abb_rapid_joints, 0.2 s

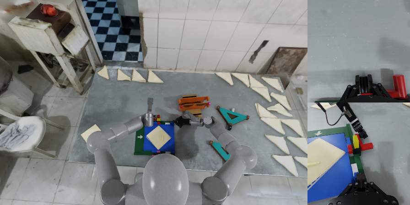R joints 68 47 -103 -63 71 -22 51, 498 -119 46, 20 91 -36, 98 -21 0, 0. L joints -78 22 100 -79 -131 19 58, 560 68 22, 50 -1 -87, -3 -100 0, 17. Camera 14 45 1227, 49 -1 -87, -1 -100 0
T_ROB_R: MoveAbsJ [67.6,47.2,-103.4,-62.8,70.8,-21.6,51.1], vmax, fine, tool0;
T_ROB_R: g_MoveTo 0.0;
T_ROB_L: MoveAbsJ [-78.4,21.7,99.7,-78.9,-131.2,18.6,57.6], vmax, fine, tool0;
T_ROB_L: g_MoveTo 16.9;

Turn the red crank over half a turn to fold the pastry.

T_ROB_R: MoveAbsJ [67.6,47.2,-103.7,-63.0,70.5,-21.1,50.7], vmax, fine, tool0;
T_ROB_L: MoveAbsJ [-80.7,22.6,98.3,-81.1,-133.6,19.9,59.9], vmax, fine, tool0;
T_ROB_L: g_MoveTo 10.8;
